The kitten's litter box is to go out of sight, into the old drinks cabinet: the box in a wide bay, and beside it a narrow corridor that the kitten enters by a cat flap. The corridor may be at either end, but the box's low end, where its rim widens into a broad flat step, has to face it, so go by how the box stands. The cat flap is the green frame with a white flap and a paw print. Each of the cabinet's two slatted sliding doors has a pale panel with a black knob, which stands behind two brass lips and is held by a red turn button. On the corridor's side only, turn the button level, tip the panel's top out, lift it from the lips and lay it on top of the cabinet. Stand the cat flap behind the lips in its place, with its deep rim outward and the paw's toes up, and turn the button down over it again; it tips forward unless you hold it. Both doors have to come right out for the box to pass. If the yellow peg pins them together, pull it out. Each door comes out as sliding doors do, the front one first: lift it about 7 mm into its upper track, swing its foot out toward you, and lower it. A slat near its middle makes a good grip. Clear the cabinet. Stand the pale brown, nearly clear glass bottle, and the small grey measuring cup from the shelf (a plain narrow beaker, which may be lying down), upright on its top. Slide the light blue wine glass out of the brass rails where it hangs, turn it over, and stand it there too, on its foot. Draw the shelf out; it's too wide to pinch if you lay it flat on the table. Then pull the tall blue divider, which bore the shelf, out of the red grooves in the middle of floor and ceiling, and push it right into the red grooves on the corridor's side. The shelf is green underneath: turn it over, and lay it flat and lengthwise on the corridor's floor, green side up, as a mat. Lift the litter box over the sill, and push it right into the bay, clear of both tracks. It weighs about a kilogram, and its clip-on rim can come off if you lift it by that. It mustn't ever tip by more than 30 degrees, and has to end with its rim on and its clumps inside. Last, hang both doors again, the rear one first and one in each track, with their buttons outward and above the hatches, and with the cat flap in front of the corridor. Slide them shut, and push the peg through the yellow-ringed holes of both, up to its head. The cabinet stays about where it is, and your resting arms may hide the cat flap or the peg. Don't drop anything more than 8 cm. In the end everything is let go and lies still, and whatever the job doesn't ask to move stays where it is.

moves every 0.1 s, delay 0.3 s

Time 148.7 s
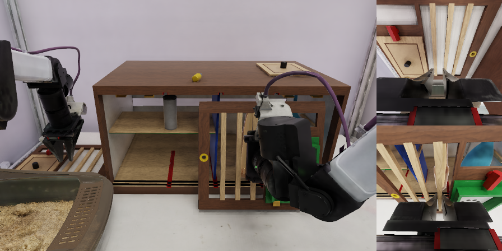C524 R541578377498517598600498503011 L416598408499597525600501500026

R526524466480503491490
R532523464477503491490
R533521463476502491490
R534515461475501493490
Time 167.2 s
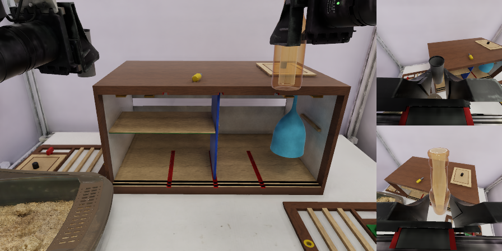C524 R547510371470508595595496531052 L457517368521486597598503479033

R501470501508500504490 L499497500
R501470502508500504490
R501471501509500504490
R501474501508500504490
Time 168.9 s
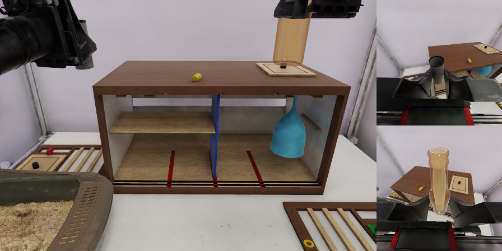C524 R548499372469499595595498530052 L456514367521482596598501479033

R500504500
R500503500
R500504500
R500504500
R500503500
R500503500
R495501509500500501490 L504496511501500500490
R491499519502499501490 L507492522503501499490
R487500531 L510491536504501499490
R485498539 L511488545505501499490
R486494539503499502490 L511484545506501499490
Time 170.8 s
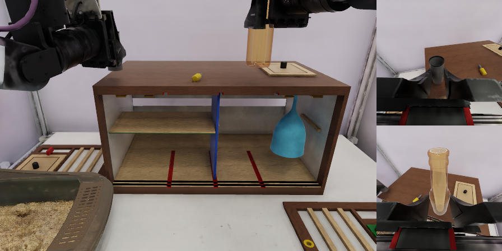C524 R540505395469503595595497531052 L463521394521487597598503479033

R495493520503500501490 L506489533504500500490
R497492515503500502490 L506486534504500500490
R496487514504500502490 L506481539505500500490
R498492511505500502490 L506484538505500500490
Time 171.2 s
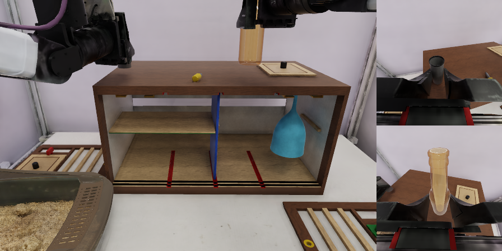C524 R538506403470503595595497530052 L466522405521488597598503479033

R499499507504500502490 L505488532505500500490
R500506503504500502490 L503491520505500500490
R500513502503500501490 L500493512506500499490
R501519501 L498496505506500499490
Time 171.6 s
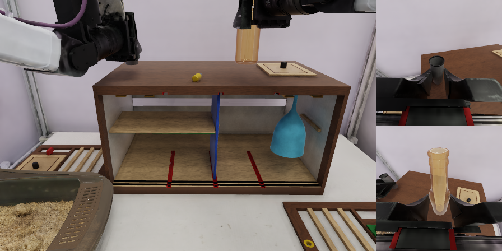C524 R536505407470502595595497530052 L468521416521488597598503480033

R501516500 L498499503506499499490
R502512499502500501490 L498511503503499500490
R502512498 L499521504
R502506497 L499519504
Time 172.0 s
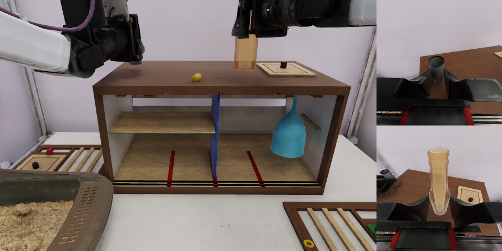C524 R536511408470502595595497530052 L469521419521485597598503479033

R503504496 L499512504
R503504496 L498504503
R503504496 L498499502
R503504496 L498500502
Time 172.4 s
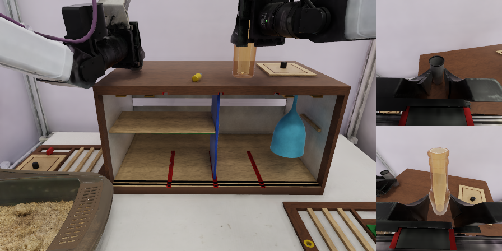C524 R536514408470500595595497530052 L469526419521485597598503479033

R503504496 L498501502
R503504496498500500524 L498502502500499501528
R502504497498500499524 L498504502499499501528
R502504498498500499522 L498504501499500501525
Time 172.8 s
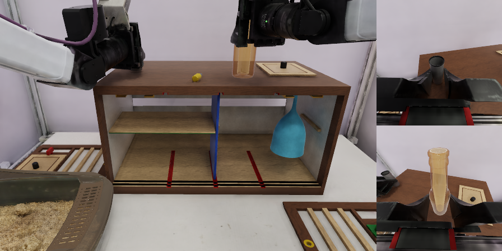C524 R536514408470499595595497530052 L469525419521484596598503479033

R500507500 L498504501
R500510501497500499500 L498504501
R499511501497500499500 L499504501
R499510501497500499500 L501504500
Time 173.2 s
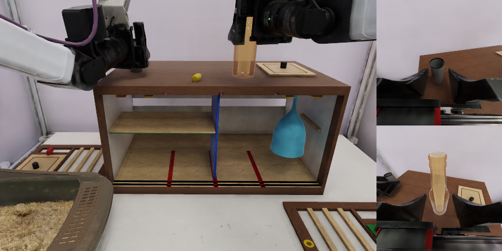C524 R537512407470497595595497530075 L469525420521483596598503480060

R503508491497500499500 L502503500
R507505481497500499500 L501502500
R511502467 L499502489
R514493458 L496502478
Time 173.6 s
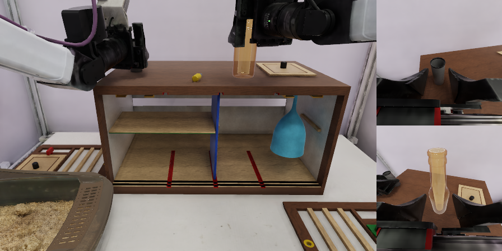C524 R537514407470499595595497530075 L468525420520483597598503480060

R511487462501500501500 L495500475499500501500
R510487464 L493485464
R508493466 L492477457503500499500
R506504468 L492481455
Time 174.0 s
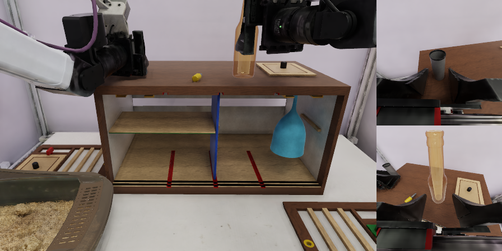C524 R541516398470502595595497530075 L468531418520488597598504480060

R506503467 L493483453
R507499466 L493487453501499499500
R507498468 L493493456
R506499473500501500500 L494494455
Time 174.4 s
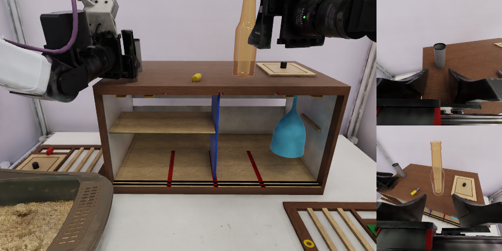C524 R545512387469500595595497531075 L464528407520486597598504480060

R505499480 L492493454499499500500
R503503486 L492496457
R500505493 L492495458
R498506497 L493496464
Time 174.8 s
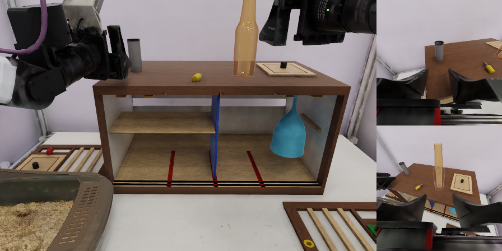C524 R547509376468499595595497532075 L462526394521485597598504479060

R497506500 L494501468
R497505502 L495502473497498500500
R497504502 L496504479497498501500
R498503502 L497503483
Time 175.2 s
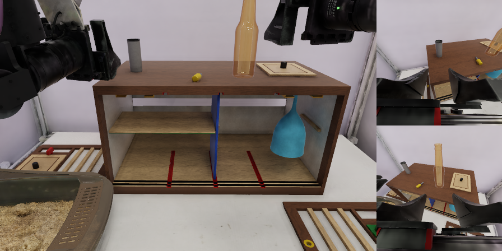C524 R548509373469499595595497531075 L459523381522483596598504479060

R499503502 L497503486498499500500
R499503502 L497502487
R499502502 L497501487
L498500487
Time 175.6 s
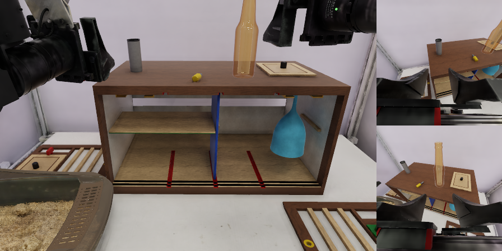C524 R548509373469500595595497531075 L458522375521484596598504479060

L499499487500499499500
L499501489
L499501492
L499501496
